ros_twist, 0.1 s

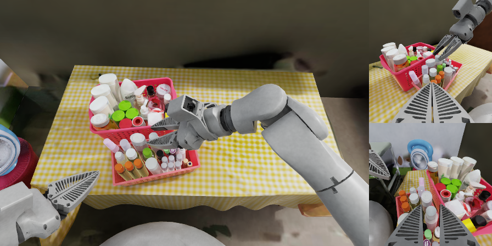R 546 -35 159, 21 74 -64, 96 -27 0, 40. L 436 113 176, 62 -58 -53, -68 -73 0, 0. Base. Camera 273 -110 716, 48 -2 -88, -8 -100 -1

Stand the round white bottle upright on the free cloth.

right_twist: {linear: {x: -0.002, y: 0.001, z: -0.003}, angular: {x: 0.00, y: 0.00, z: 0.00}}
right_gripper: {position: 0.041}
left_twist: {linear: {x: 0.000, y: 0.000, z: 0.000}, angular: {x: 0.00, y: 0.00, z: 0.00}}
left_gripper: {position: 0.000}
cmd_vel: {linear: {x: 0.000, y: 0.000}, angular: {z: 0.00}}
